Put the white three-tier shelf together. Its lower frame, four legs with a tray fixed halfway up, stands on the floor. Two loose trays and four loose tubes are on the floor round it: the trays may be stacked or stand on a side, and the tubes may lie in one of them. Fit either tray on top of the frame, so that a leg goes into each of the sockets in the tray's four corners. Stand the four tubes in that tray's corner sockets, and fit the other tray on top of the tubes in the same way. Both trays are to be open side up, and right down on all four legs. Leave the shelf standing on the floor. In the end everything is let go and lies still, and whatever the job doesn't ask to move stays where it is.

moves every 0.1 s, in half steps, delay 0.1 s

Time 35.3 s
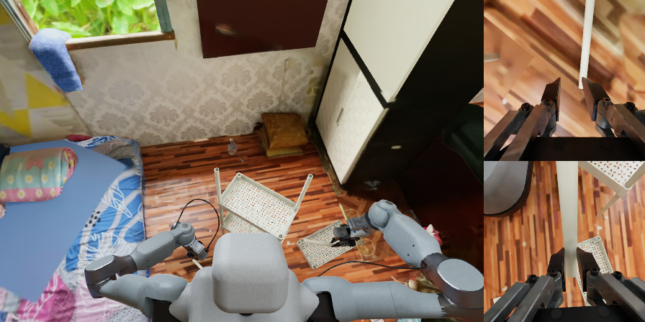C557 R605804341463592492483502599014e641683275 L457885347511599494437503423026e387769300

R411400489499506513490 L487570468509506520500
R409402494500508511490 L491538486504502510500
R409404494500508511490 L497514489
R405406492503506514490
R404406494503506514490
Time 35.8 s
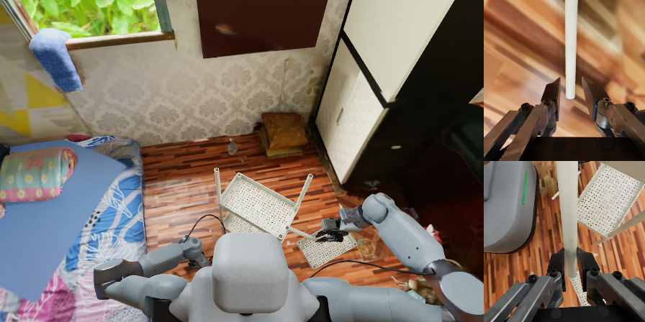C557 R578776339450586495493501600014e633671265 L454897342500600500433500426026e391774299

R399412495502508516490
R398416497502508518490
R397430498502508521490
R395442502503510523490
R414474501502508521490
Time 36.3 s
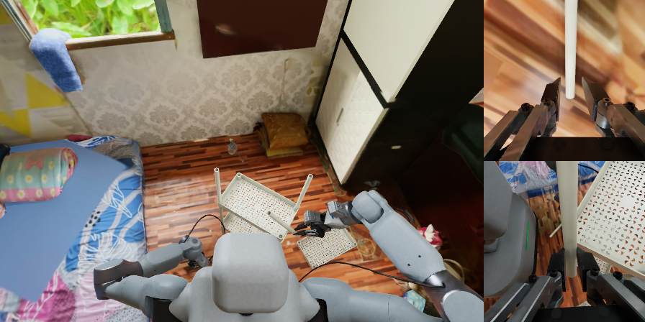C557 R554757340436577501501500600014e630670259 L454897342500600500433500425026e391774299

R432500499500504517490
R465506497499502510490
R489502495e510514501
Re507510498
hold
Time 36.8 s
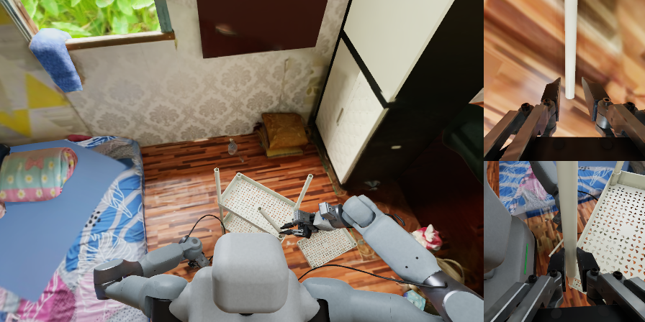C557 R543756340428570503505500600014e633673260 L454897342500600500433500425026e391774299

hold
hold
R497506500
R496512499
R496510499
R496508499
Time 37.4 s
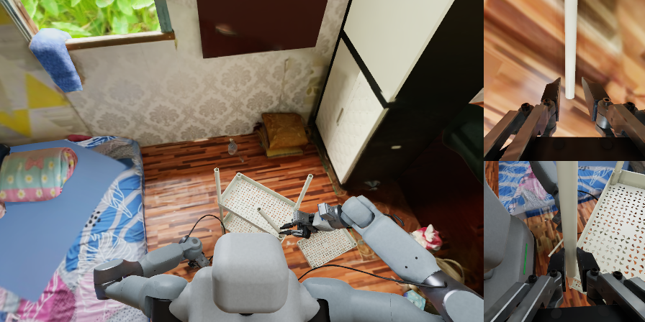C557 R543757340429570503505500600014e634674261 L454897342500600500433500425026e391774299

R494508500
R492510500
R492510500
R493508499
R496506499502500504490
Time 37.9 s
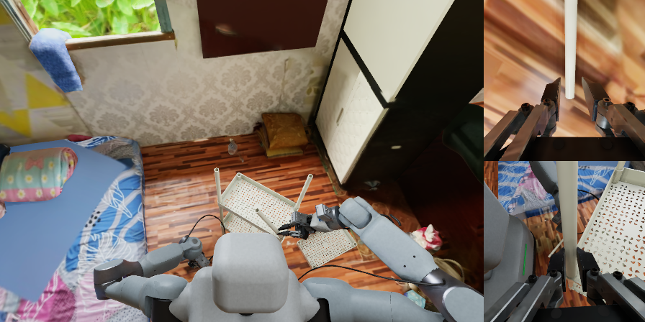C557 R541759340428570503505500600014e635675262 L454897342500600500433500425026e391774299

R503502500502500513490
R506500500500500520490
R511500503499502524490
R514500503499502527490
R514502503501502528490
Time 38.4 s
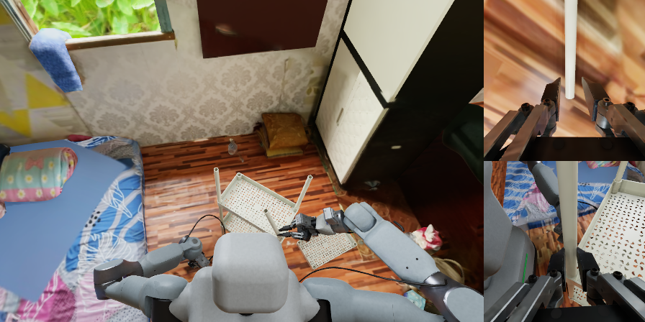C557 R542759339417556504504500600014e638680262 L454897342500600500433500425026e391774299

R516506504502502527490
R514508503499502524490
R514510503499500521490
R511508503500500517490
R511508503500502514490
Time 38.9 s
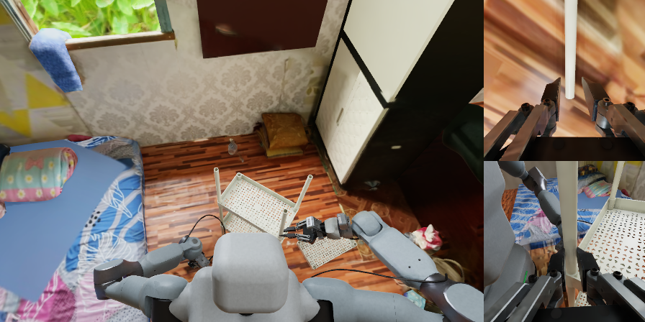C557 R545760339408538504504499600014e642687263 L454897342500600500433500425026e391774299

R507504501499502507490
R504504501
hold
hold
hold
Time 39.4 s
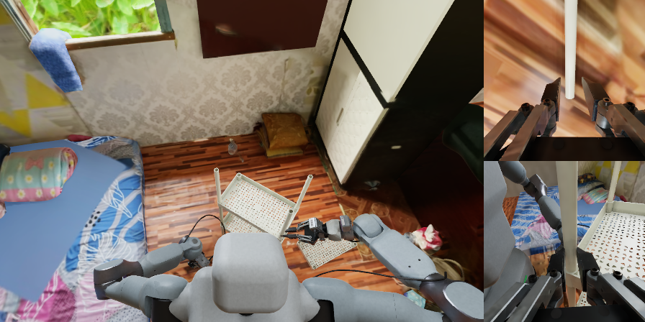C557 R546761339406534505505500600014e643688264 L454897342500600500433500425026e391775299

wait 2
R500502500500500500504 L497516500
R499502499 L496532499
R499502499500500500508 L496544496
L497546494
R499502499500500500514 L497534497
R500504500 L497520497
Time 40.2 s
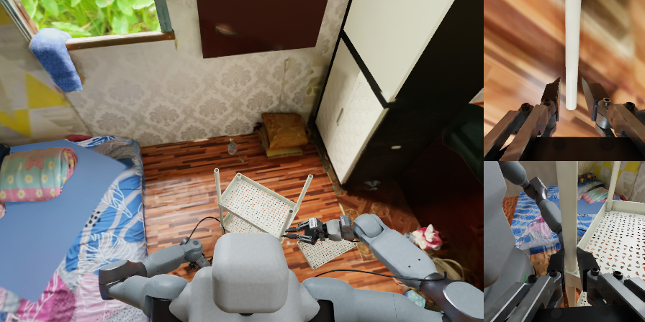C557 R546762339406534504505500600016e643688264 L454905342500600500434500425026e394778299

R500502500500500500508 L499508499
R500498500 L500504497
L500502497500502500474
L500502497500502500474
L503502497500502500483
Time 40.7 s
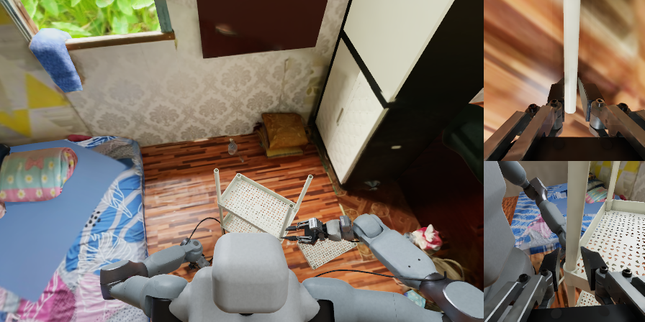C557 R546762339406534505505500600027e643688264 L453907342499600500434500425016e394779299

L501502499501502499486
L501502499500500500486
L501502499500500500486
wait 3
R499482499
R499464499
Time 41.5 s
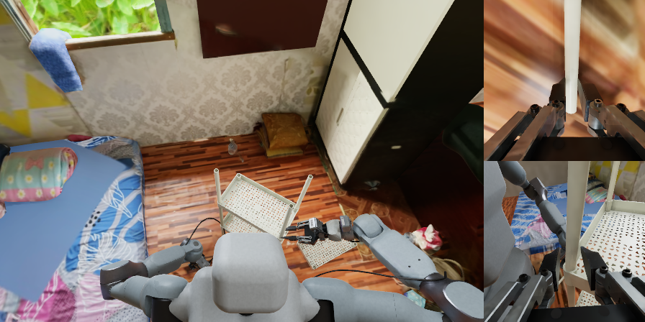C557 R546761339406534505505500600027e642688263 L454907342499600500433500425015e394779299

R499458499500500500495
R500460497500500500495
R500474497500498500493
R500484497501498499495
R499492499
